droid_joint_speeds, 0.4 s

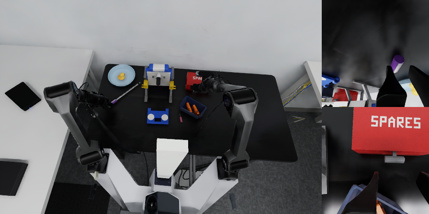R joints 14 120 -69 -23 21 37, 446 -214 96, 44 -3 -90, -6 -100 1, 63. L joints 23 121 -50 -69 31 -53, 358 340 44, 36 -35 -86, 69 72 -1, 33. Camera -150 14 988, 46 1 -89, 5 -100 2

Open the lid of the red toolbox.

[0.00, 0.06, -0.05, -0.12, -0.02, 0.15, 0.36, 0.00, 0.00, 0.00, 0.00, 0.00, 0.00, 0.66]
